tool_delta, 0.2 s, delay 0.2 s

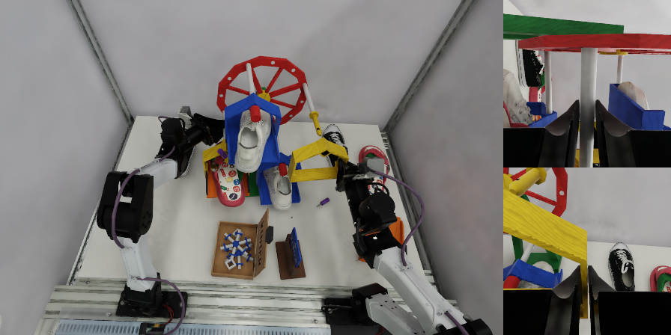R 278 643 467, -11 -16 98, 99 0 11, 5. L -63 681 640, 73 -1 68, -4 -100 3, 14. Camera 931, 2 82 57, 100 -3 0

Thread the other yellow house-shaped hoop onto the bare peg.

R495501509500499500495 L498501501500500501486
